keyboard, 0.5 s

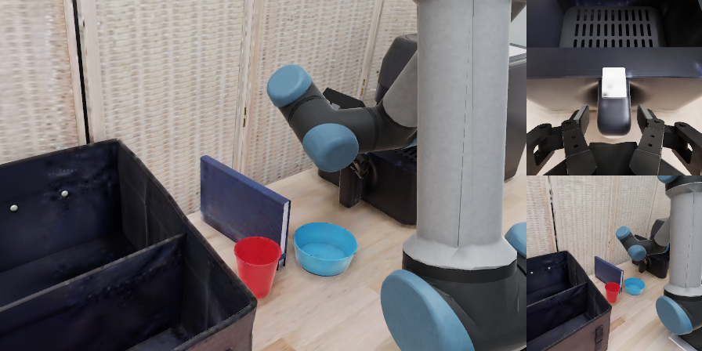R 215 466 932, 54 72 43, 63 -1 -78, 55. Camera 567, 3 47 88, 100 -7 0

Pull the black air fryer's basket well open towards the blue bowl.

> a16 r59 s14 z30
